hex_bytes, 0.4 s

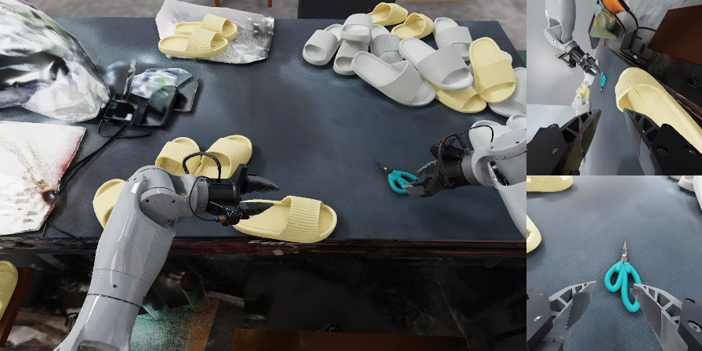R 376 713 505, -41 81 41, 71 1 70, 58. L 17 656 425, 87 43 26, -31 86 -40, 35. Camera 771, 0 81 59, 100 0 0

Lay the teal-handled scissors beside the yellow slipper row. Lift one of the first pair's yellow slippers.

7CF81698A7FF7F47D94677AF8979F87F07E07E391E
